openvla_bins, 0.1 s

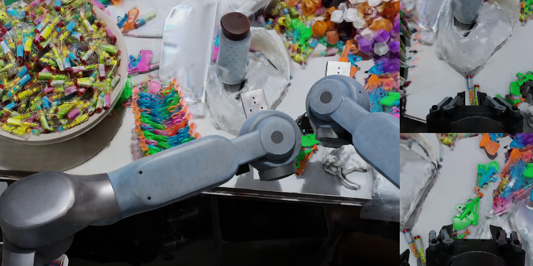R 248 4 1162, 12 17 98, 98 13 -14, 67. L 120 31 1155, 5 7 100, 97 -24 -3, 22. Camera 1093, 0 -46 -89

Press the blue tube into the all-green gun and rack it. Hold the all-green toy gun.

126 129 130 128 126 127 168 128 128 129 128 128 128 55
